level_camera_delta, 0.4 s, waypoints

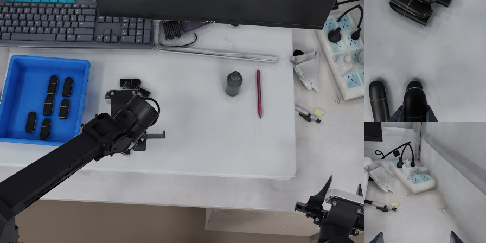R 341 1008 214, 34 16 93, 94 -11 -33, 57. L -122 1054 339, 0 94 34, 100 -1 1, 20. Camera 1110, 0 94 34, 100 0 0

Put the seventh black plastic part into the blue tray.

R413504594482458504499 L374472512501507500489
